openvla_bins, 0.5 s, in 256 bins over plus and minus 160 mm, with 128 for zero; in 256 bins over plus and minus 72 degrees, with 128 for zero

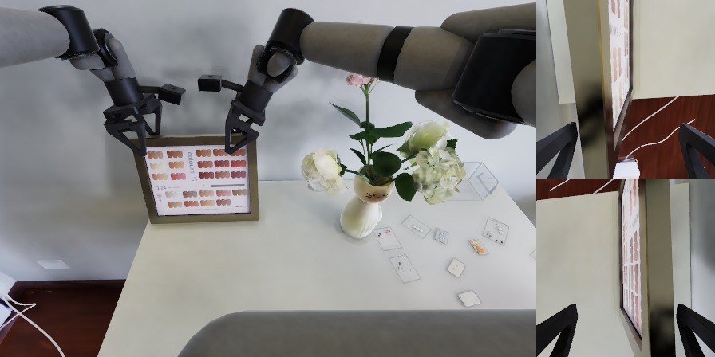R -79 -83 576, -49 73 47, -2 -55 84, 80. L -258 -78 572, 16 82 54, 2 55 -84, 80. Base. Camera 574, 0 -70 -72

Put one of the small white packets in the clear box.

128 120 60 128 126 127 245 135 110 87 128 130 130 244 128 128 128
